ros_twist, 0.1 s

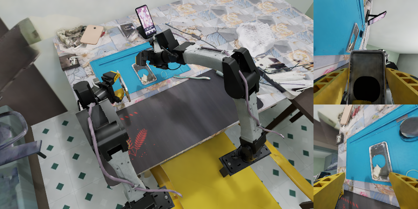R 546 -29 115, 61 40 -69, -4 -85 -53, 93. L 492 128 115, 46 -87 -15, 30 0 95, 75. Camera -71 226 826, 47 -24 -85, -43 -90 1

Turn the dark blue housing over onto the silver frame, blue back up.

right_twist: {linear: {x: -0.092, y: 0.008, z: 0.021}, angular: {x: 0.71, y: 0.21, z: -0.06}}
right_gripper: {position: 0.094}
left_twist: {linear: {x: 0.004, y: -0.061, z: -0.001}, angular: {x: 0.00, y: 0.00, z: 0.00}}
left_gripper: {position: 0.062}
